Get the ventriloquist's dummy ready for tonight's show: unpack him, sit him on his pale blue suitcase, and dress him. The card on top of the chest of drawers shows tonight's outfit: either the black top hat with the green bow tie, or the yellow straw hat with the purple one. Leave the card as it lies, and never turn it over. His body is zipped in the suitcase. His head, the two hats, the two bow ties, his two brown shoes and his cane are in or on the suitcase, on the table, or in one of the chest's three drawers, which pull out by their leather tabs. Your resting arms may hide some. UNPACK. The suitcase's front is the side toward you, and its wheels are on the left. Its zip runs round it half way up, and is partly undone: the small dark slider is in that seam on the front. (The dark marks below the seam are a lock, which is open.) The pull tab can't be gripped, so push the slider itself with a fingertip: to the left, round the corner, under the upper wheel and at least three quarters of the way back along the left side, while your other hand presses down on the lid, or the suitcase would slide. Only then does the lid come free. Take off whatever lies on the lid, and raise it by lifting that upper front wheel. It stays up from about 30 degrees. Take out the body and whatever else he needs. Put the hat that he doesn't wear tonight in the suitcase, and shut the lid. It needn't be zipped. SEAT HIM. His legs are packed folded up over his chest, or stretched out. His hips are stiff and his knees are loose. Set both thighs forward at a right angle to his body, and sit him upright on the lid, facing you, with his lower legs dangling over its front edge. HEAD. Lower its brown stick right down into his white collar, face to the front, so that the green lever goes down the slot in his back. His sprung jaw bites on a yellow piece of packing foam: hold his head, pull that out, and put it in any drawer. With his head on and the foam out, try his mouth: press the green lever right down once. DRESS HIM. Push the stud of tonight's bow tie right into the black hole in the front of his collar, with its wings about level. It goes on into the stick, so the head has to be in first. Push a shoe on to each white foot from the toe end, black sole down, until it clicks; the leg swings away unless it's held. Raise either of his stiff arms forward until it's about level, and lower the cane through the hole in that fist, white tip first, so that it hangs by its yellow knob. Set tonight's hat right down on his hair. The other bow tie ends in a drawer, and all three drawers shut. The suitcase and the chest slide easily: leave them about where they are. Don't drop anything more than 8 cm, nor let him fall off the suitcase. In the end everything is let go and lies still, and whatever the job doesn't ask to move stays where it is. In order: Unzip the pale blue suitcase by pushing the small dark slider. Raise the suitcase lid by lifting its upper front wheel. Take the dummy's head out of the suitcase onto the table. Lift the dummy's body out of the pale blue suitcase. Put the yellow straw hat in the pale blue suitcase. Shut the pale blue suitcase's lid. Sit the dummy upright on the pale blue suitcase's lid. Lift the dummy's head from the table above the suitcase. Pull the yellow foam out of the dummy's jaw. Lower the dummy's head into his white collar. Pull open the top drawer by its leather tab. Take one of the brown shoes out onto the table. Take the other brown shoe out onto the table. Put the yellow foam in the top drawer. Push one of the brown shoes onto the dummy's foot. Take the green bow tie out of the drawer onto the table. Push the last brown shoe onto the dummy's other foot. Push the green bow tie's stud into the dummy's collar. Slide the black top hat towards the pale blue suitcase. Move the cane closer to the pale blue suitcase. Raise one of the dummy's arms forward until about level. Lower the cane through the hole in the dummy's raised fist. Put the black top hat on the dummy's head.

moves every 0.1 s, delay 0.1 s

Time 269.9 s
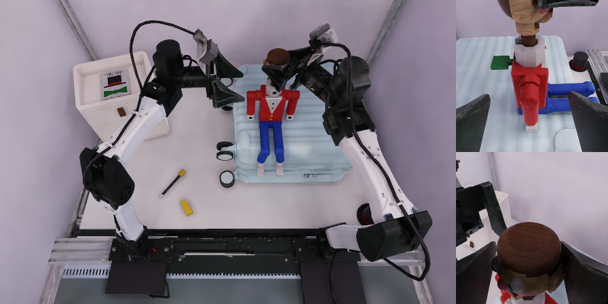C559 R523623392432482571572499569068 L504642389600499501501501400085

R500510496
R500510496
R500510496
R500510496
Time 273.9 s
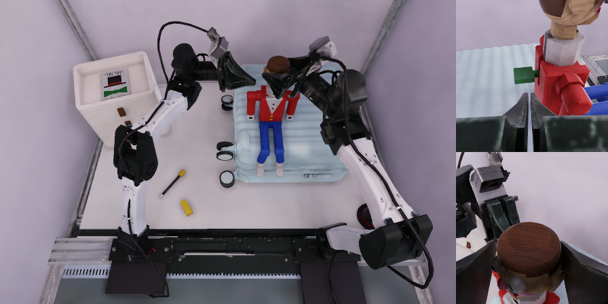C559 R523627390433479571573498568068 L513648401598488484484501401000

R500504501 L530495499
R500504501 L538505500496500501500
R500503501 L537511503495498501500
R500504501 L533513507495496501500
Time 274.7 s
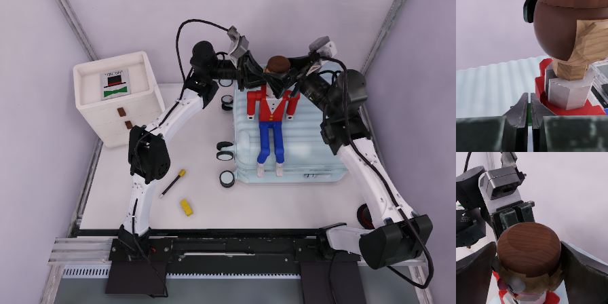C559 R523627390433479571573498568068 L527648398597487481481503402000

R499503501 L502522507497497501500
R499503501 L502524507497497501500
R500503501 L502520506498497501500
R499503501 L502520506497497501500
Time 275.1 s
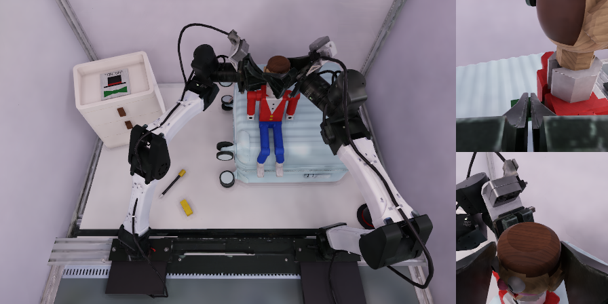C559 R523627390433479572574498568068 L527650399597487481481505402000

R499503500 L502523506496497502500
R499503500 L502526506495497502500
R499503500 L502527506494497503500
R499503500 L502525506493497503500
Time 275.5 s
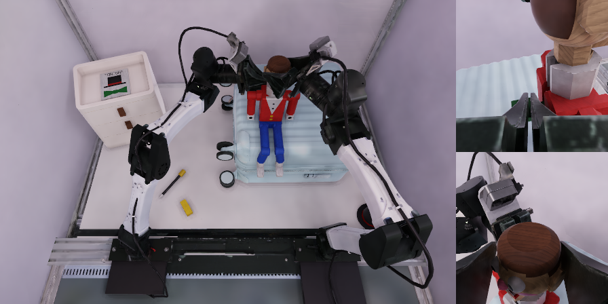C559 R524627391434479572574499567068 L527651399597486481481507402000

R499503499 L501522505493497504500
R498503499 L501521505493497504500
R498503499 L501521505493497504500
R498503499 L501521505492497504500
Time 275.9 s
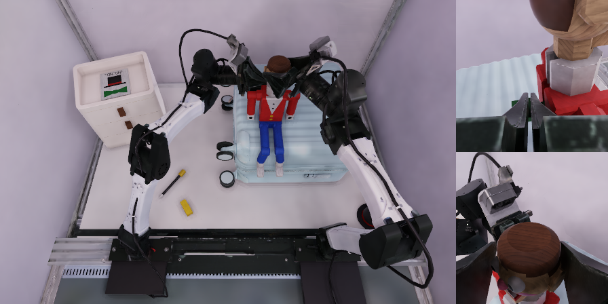C559 R524627391434479572574499567068 L527652399597486481482508402000

R498503499 L501521505492497504500
R498503499 L501518505493498503500
R498503499 L501515504495499503500
R498503499 L502515503495500503500
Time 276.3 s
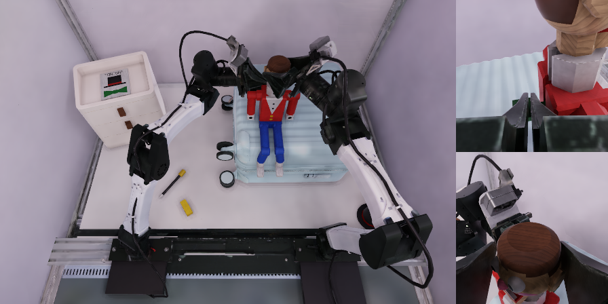C559 R524627391434479572574499567068 L527653399597486483484506402000

R498503499 L502514503495500503500
R498503499 L502517503495500503500
R498503499 L501518503495500503500
R499503499 L501520503495500503500
R498503499 L502522503496500503500
R498503499 L502522503496501503500
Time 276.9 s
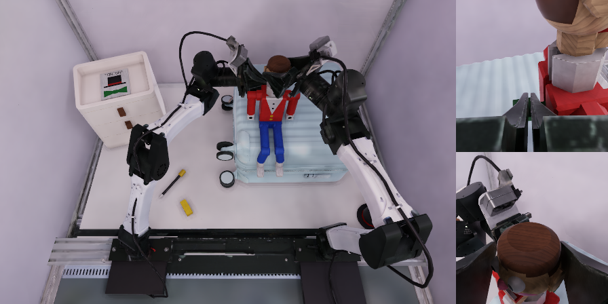C559 R524627391434479572574499567068 L527653400598485484485506401000

R498503498 L502522503495501504500
R498503498 L502522502495501504500
R498503498 L502522503495501504500
R499503498 L502522502495501504500
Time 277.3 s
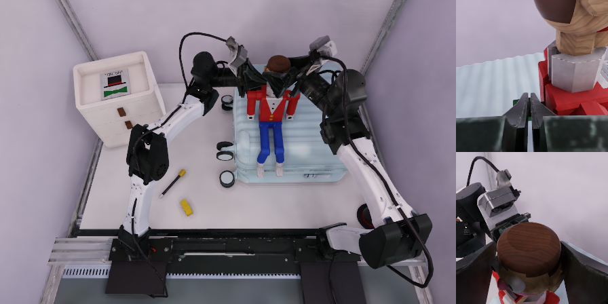C559 R524627391434479572574499567068 L527653400598485485486507401000

R498503498 L502522502494502504500
R498503498 L502522503494502504500
R498503498 L502522503494502504500
R499501499500499499490 L502517503494502504500
R500500500500500500490 L502513502494502504500
L502503502494502504500
L502494502494502504500
L502485502495502504500
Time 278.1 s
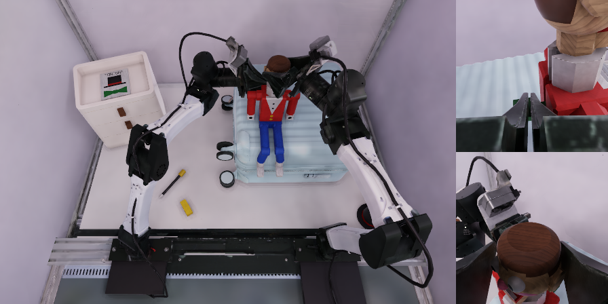C559 R524627391434479572574499567068 L527653400598485485486505401000

L502477501497502502500
L490481501498502502500
L480486500
L475484498502502499500
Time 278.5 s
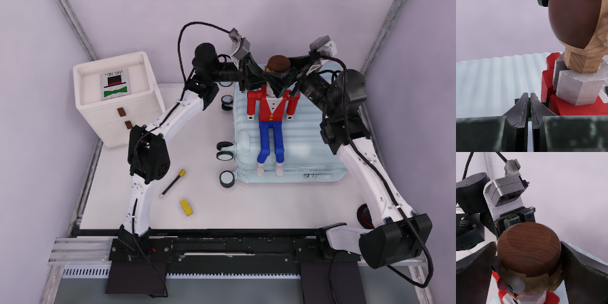C559 R524627391434479572574499567068 L527651401598488486486498401000

L471483496503502499500
L470483496503502499500
L472482494503503499500
L476481492504504498500
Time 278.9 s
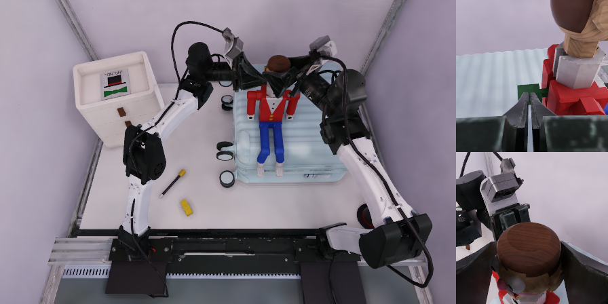C559 R524627391434479572574499567068 L521652402599490487486496401000

L479476490505504497500
L481469488508503496500
L481465487509503495500
L480463487510503495500
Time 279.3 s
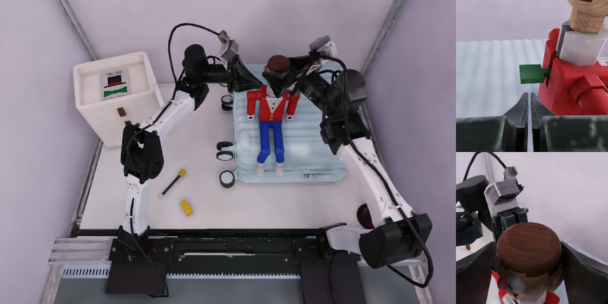C559 R524627391434479572574499567068 L518656403599491486486492401000

L481463487510503495500
R500500500500500500518 L484465488510502495500
R500500500500500500518 L487467488509502496500
R500500499500500500517 L489467487509502496500
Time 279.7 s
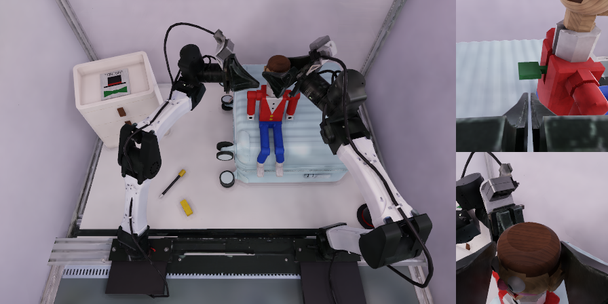C559 R523629391434481572574501568075 L516655403599491486486492401000

R502488499506501499500 L490467488509503496500
R504473495512501500500 L490467488509503496500
R505469495513501500500 L490467488509502496500
R504469495513501501500 L491469490509502496500
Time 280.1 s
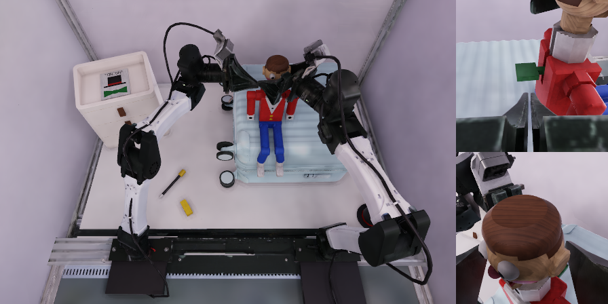C559 R522635392433488573573507568084 L515653402598490485484493401000

R504471495512501501500 L493473492508501496500
R504474495511501501500 L497484496505501497500
R504480496508501500500 L500495500
R503488497505501500500 L502501503
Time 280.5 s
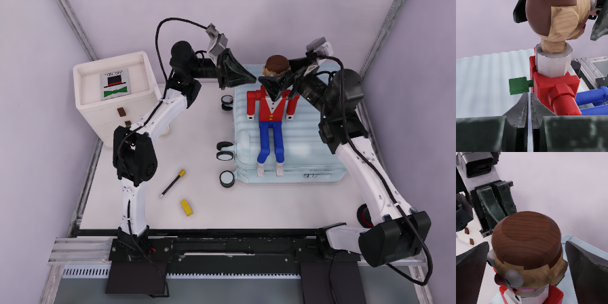C559 R523629391433482572573502568084 L513646399598488483483501401000

R502497499 L502503504
R500504501 L502504504
R500507503497500500500 L502507504
R500508503497500500500 L502509505
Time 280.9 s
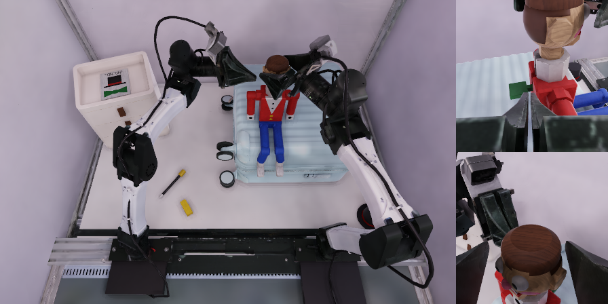C559 R523626390433478571573498568084 L513644399598487482483503402000

R500508503497500500500 L502509504
R499508502497500500500 L502509504
R499508502497500500500 L502508504
R499508502497500500500 L501506503
R500508502497500500500 L501503502
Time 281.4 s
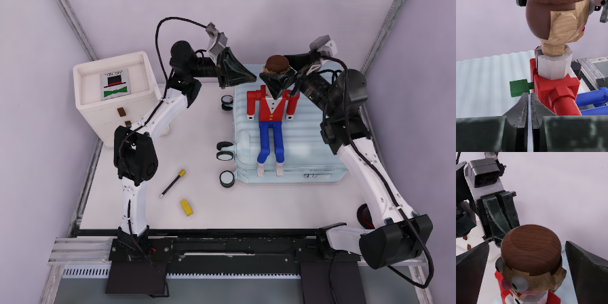C559 R523626390433478571573498568084 L513645400598488483483502402000

R500507502497500500500
R499507502
R499506502
R499505502
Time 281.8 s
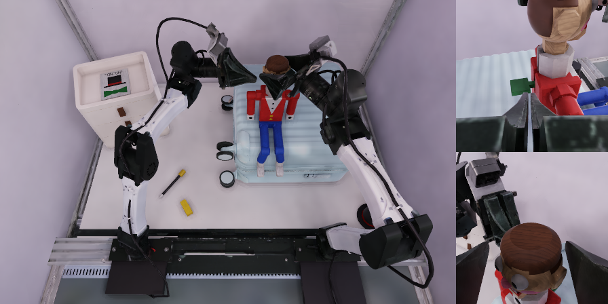C559 R523626390433479571573498568084 L513646400598488483483501402000

R500503502
R500502501
hold
hold
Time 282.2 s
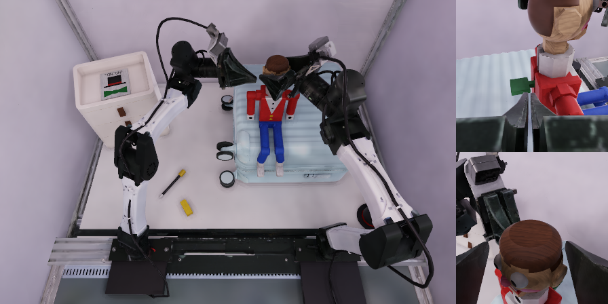C559 R523627390433479571573499568084 L513646400598488483483501402000

hold
R508503493 L494492505499495499540
R515506485 L489484509499490497540
R522507476 L474474519496480495532
R525499467 L461465525495472494500
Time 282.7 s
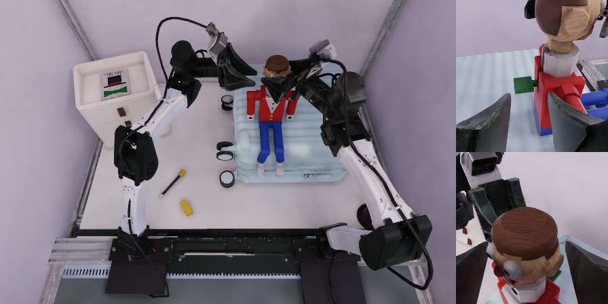C559 R527633390435483574575502566084 L512646403599487490489497401040

R524493462504498500500 L447465527495466494500
R522494463504497500500 L441468527496463494500
R512498474502497499500 L438482526496462495500
R503500484501496499500 L437496527495462497500
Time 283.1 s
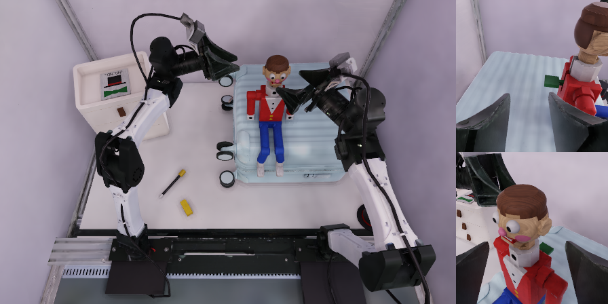C559 R535631380436479574576500566084 L496637412595482524523490403040

R497500492500496499500 L434509525494462499500
R497501495 L431514522494461501500
R498500496 L429517515495462502500
R498500496 L428517509497464503500
